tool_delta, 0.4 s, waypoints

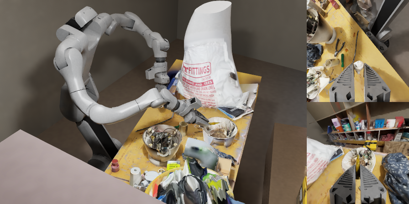R 289 1179 1523, 73 64 24, 9 25 -96, 14. L 46 1196 1752, 2 94 -35, -55 30 78, 38. Camera 1308, 0 56 83, 100 0 0

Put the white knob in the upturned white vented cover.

R494480557500501501486 L500500500500500500462
